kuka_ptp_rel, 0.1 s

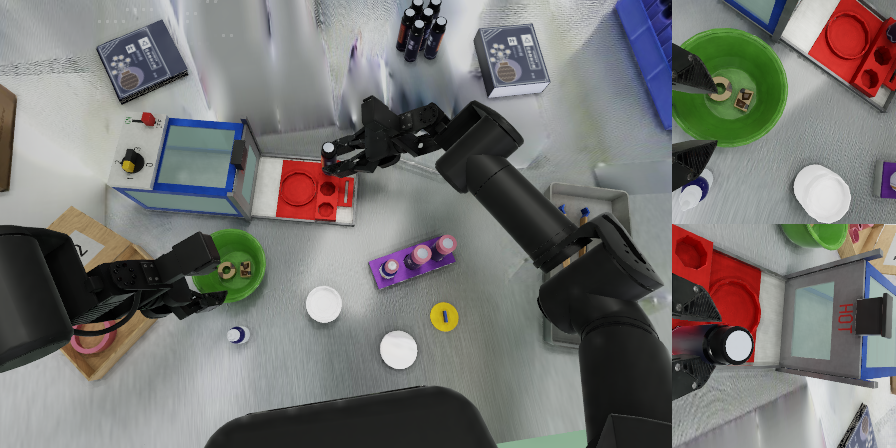R joints -47 -28 55 -67 -19 11 58, 531 -6 76, 4 79 -61, 100 -5 0, 30. L joints 112 97 103 -148 71 68 -4, 271 212 141, 15 -29 -95, -92 -40 -2, 45. Camera 176 -2 830, 27 -1 -96, -5 -100 0

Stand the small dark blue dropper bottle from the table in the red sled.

R: PTP_REL {A1 0.00, A2 0.01, A3 0.01, A4 0.00, A5 0.01, A6 -0.08, A7 0.00}
R: GRIP(0.0)
L: PTP_REL {A1 1.33, A2 -5.62, A3 -1.07, A4 -2.93, A5 -1.10, A6 -5.15, A7 0.48}
L: GRIP(45.1)
